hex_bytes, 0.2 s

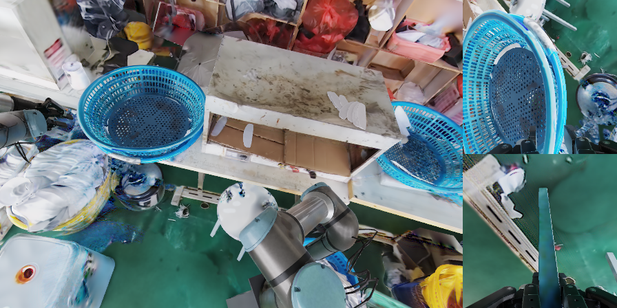R 402 1433 471, -39 83 40, -66 5 -75, 23. L -518 745 585, 52 75 40, -60 66 -46, 36. Camera 1703, 11 83 55, 99 -13 0

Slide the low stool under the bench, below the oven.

8697AE7BF831806846FFF80080080080080080095B
